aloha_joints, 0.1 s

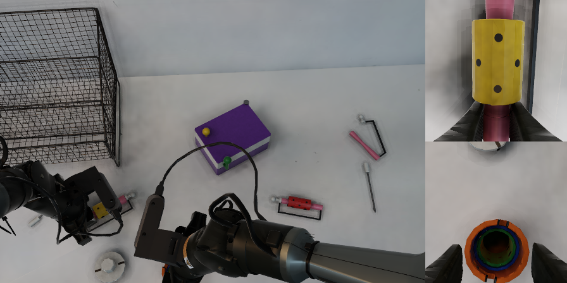R joints 62 97 -60 4 37 -15, 164 46 106, 9 34 -94, 96 -26 0, 47. L joints -7 102 -45 -23 33 73, 288 225 17, 8 -16 -98, -88 -47 0, 16. Camera 10 -6 783, 49 -3 -87, -6 -100 0
[-0.125, 1.781, -0.791, -0.396, 0.576, 1.266, 0.16, 1.090, 1.686, -1.053, 0.062, 0.643, -0.269, 0.47]

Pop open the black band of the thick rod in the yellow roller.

[-0.124, 1.724, -0.817, -0.355, 0.656, 1.212, 0.00, 1.037, 1.661, -1.048, 0.141, 0.671, -0.244, 0.31]
